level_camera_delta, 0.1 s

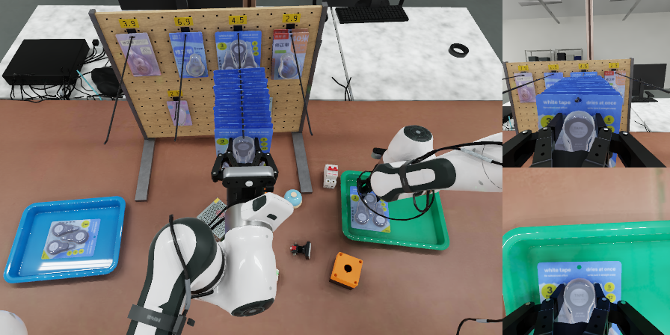R 413 990 527, 0 100 0, 99 0 -14, 47. L -16 572 438, -4 5 100, 100 3 4, 52. Camera 1010, 0 84 55, 100 0 0

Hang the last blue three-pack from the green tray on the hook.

R499451499500500500460 L500503491500499496515
